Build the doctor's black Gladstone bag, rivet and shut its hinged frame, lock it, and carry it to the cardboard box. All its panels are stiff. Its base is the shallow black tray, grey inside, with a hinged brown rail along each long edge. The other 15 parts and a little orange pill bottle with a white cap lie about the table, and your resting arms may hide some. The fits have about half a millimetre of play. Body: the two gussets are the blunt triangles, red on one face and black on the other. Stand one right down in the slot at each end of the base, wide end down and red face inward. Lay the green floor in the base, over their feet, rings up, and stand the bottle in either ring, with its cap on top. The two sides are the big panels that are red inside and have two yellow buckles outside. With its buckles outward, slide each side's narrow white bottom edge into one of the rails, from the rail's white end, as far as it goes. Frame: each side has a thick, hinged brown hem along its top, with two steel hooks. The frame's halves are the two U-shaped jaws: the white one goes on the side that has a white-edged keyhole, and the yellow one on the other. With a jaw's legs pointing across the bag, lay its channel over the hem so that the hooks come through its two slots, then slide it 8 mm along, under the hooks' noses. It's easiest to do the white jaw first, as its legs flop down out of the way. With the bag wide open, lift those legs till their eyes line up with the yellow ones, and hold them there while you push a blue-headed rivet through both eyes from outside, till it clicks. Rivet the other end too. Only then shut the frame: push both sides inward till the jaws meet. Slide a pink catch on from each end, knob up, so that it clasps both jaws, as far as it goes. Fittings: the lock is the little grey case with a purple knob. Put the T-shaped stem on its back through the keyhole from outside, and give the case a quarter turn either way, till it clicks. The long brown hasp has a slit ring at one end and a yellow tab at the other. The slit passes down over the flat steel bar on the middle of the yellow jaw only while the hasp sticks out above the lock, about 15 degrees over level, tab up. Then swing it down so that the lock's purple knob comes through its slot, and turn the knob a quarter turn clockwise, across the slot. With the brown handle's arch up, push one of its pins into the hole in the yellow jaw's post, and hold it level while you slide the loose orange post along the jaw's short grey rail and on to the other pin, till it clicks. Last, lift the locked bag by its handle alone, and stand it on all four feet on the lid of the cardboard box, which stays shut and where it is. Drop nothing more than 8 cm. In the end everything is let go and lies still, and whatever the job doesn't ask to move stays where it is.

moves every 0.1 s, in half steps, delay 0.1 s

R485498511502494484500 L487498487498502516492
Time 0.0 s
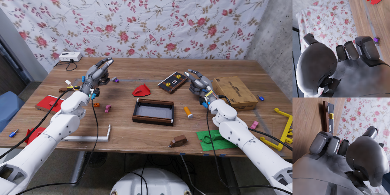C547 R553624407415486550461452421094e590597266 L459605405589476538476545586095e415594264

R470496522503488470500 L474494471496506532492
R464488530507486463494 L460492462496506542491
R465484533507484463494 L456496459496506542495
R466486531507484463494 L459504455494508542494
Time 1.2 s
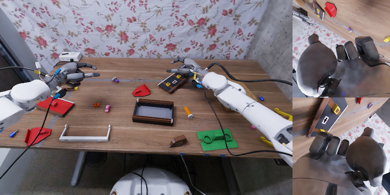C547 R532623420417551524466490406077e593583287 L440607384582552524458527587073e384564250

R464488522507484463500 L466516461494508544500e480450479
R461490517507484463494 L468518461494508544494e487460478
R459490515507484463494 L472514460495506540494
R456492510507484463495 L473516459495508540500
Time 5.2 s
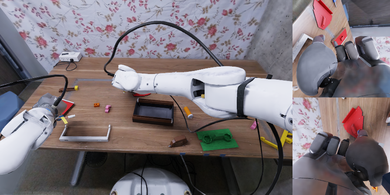C547 R481645402556577532550500413040e543561310 L400631340434575500482484597036e382560233

hold
hold
R509516506500500500495 L484524498497502512500
R516528510500500500495 L470546495493502521500
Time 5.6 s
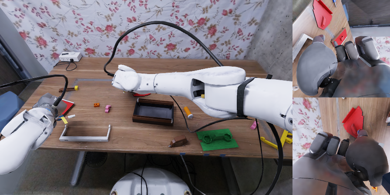C547 R481645402555577533550501413037e543561310 L398632340431573501484483597036e383561233

R521534507 L471554491491502520500
R516528502500500500492 L478542497494502517500e517540498
R508518502500500502492 L482532500496502516500e518538494
R508514502 L486532497495500511500
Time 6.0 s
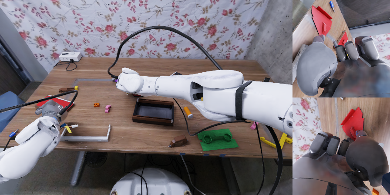C547 R484650404556576533550501414028e542563309 L393640339423563499487486598036e385566234

R510510502 L488526497496500507500
R506510499 L492518500499500506500
R506510499 L492514500499500506500
R504510499 L494516501499500506500
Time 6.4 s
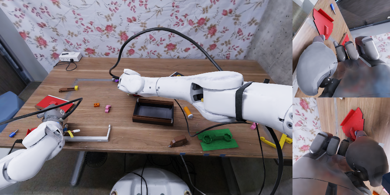C547 R485651405555577533550501413026e542563309 L391645338419558497488487598036e387570234

R504508499 L496512501
R506510501498500500488 L500506500
R504514501500500500488
R502512499500500500495
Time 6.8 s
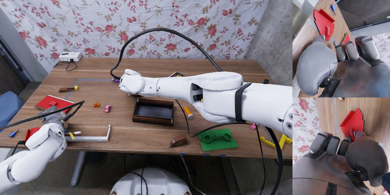C547 R487652405556576533550501413013e542563309 L390647338418557497488488598036e388571234

R499508496498500501488
R499504498500500502487
R500504498500500500495
R500504498500500500495
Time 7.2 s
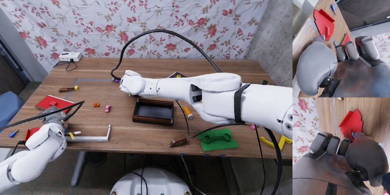C547 R486653405555576533550501413008e542564308 L390647338418557497488488598036e388571234

R500504498500500500495
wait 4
R500472498
R500442498
R500406500500502510495
R501386502500506518495
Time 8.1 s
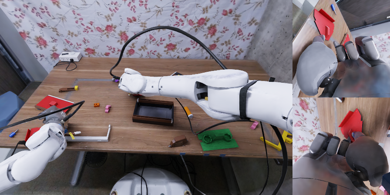C547 R486646402554578531550500414008e549561311 L390647338418557497488488598036e388571234

R508388494497510528495
R508398483496512534495
R509420478495514538495
R510440476495514540495
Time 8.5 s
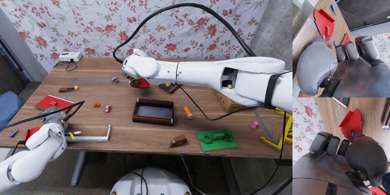C547 R486629399541587526544506410008e564558314 L390647338418557497488488598036e388571234

R511460470493514539495
R512468468493514539495
R510472467493514539495
R510474467493514539495
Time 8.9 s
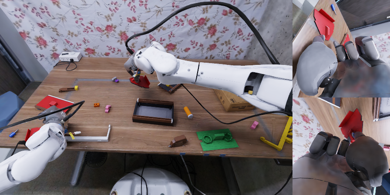C547 R487621393518597519533513406008e578562311 L390647338418557497488488598036e388571234

R510478467493514537495
R510480467493514537495
R508484467493514539496
R510486467493514539496
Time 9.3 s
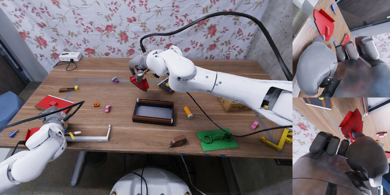C547 R488615386489598514519516403007e588570302 L390647338418557497488488598036e388571234

R510488467491514539496
R510488467491514539496
R510488467493514537496
R510492465493514537496
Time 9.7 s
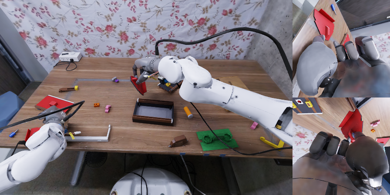C547 R489612381467594511507514401007e594577293 L390647338418557497488488598036e388571234

R511498464491514539496
R511502464491514539496
R511510464491514537496
R509518461491514537496
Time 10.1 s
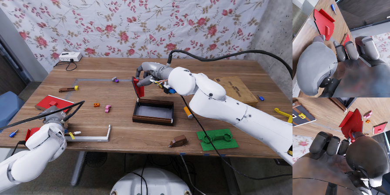C547 R490610374441580511493509401007e598587278 L390647338418557497488488598036e388571234

R508536465492512533496
R509550471492510527496
R508552477493508521496
R506536485494506515496
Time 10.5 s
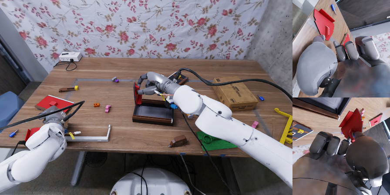C547 R491617369427568513486503401007e598593266 L390647338418557497488488598036e388571234

R504526493496504507496
R504520499
R501516502
R500514502501500502496
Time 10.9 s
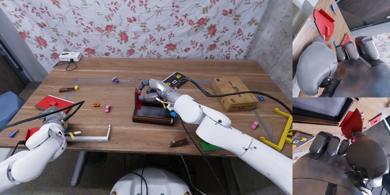C547 R491622367425565513484501401007e598595261 L390647338418557497488488598036e388571234

R500512502
R502514500
R500514500500500502496
R500508500
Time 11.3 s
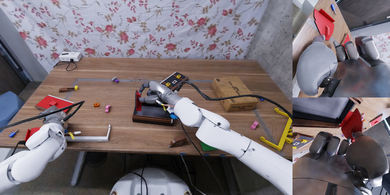C547 R491625367425565513484501401007e598595261 L390647338418557497488488598036e388571234

hold
hold
R499498504
R499498504
R500496502
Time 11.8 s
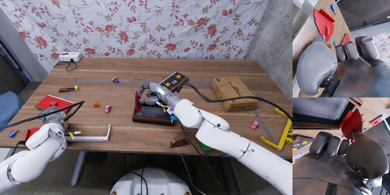C547 R491626367424564513484501401007e597595260 L390647338418557497488488598036e388571234

R500496502
hold
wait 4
R500502500496508499496
R500504502495516497496
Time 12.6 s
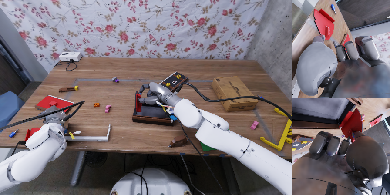C547 R492626368425564513483501401007e597595260 L390647338418557497488488598036e388571234

R495502497497510497496
R490500491
R497502495
R499504498
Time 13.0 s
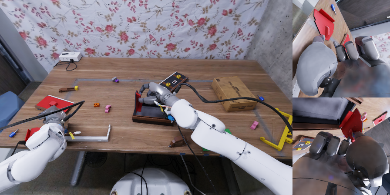C547 R491626368426566517477499403007e595597260 L390647338418557497488488598036e388571234

R499504498
R500504498
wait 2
R500508498
R500512498
R500514498
R500514500
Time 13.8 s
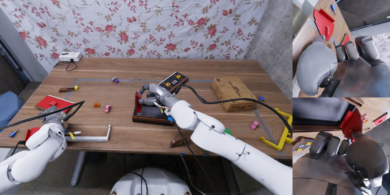C547 R491627368427566516477499403007e595597259 L390647338418557497488488598036e388571234

R500514500
R500512500
R498512500
R496514499
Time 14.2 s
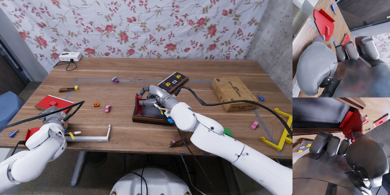C547 R491630368427566516477499403007e594597259 L390647338418557497488488598036e388571234

R496512499
R496512499
R494514499
R494512499
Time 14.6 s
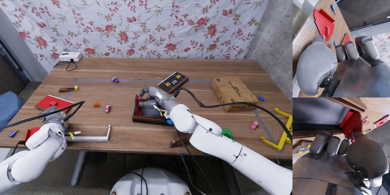C547 R491632368427566517477499403007e594598259 L390647338418557497488488598036e388571234

R496514499
R499518498
R500518498
R500522498
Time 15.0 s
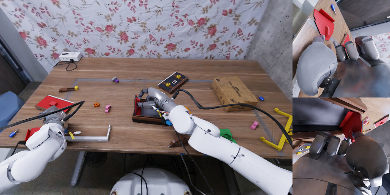C547 R490633368426565517477500403007e593598259 L390647338418557497488488598036e388571234

R501526496
R500500500500500500496
R500500500
hold
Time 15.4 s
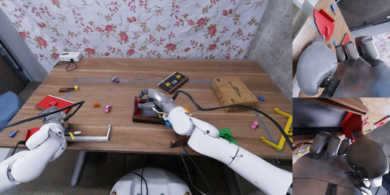C547 R490635368426565517477500403007e592598259 L390647338418557497488488598036e388571234

hold
hold
hold
R500506498502502500496
R501510496504504501496
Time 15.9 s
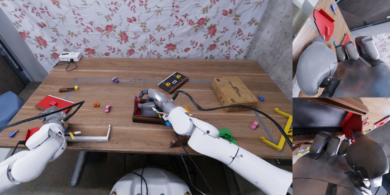C547 R490635368426565518477500403007e592598259 L390647338418557497488488598036e388571234

R501516496
R499518498
R500514500
R500512500
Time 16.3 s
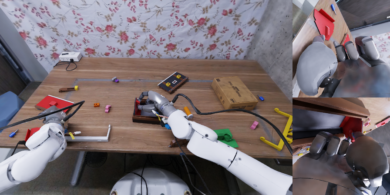C547 R490637368426564519476502403007e592599258 L390647338418557497488488598036e388571234

R500512500
R500514500
R500512498
R500512498
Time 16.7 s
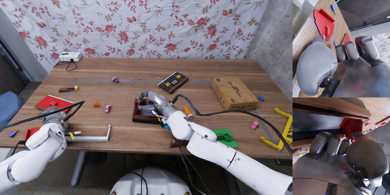C547 R490638368426564520476502403007e591599258 L390647338418557497488488598036e388571234

R501512496
R501512496
R503510497
R503510497
R501512496
R501510496
R500510498499500498524
R503510497499500498524
R503510497498500500516
hold
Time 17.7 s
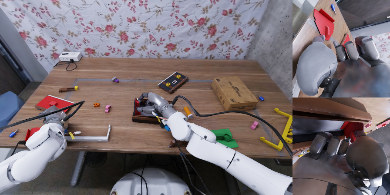C547 R490640367426565520476502403024e591599257 L390647338418557497488488598036e388571234

hold
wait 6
R520480494 L477520501
R542462489 L457538500
R563460486499500494500 L452536495498498501487
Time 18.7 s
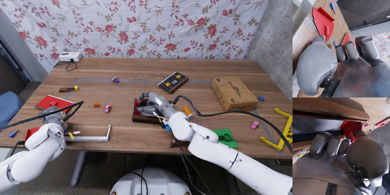C547 R491637366425564519476502403025e594598257 L388648339418557498489487598036e388571234

R572468482497498489500 L461526491498498501487
R560476483497498489500 L474514496500500502495
R562482482497496485500 L483512494498500501491
R566488475494492480500 L493510496498500500491
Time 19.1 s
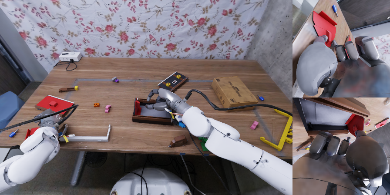C547 R504630362429569516479501402025e605591253 L381653339417556497488487599018e388571233

R576488473493490478500 L497510497
R555492484495494485500 L497508497
R555494486498496483500 L499506498
R561494478494492480500 L499504498
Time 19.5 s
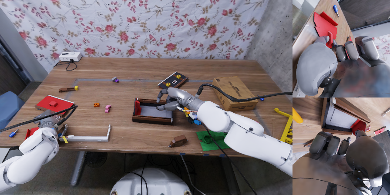C547 R515629358437577509485499401025e615582252 L381654338417556497488488599013e388571233

R576488475493490478500
R557492487495494485500
R555496484498494483506
R561500476494492480506
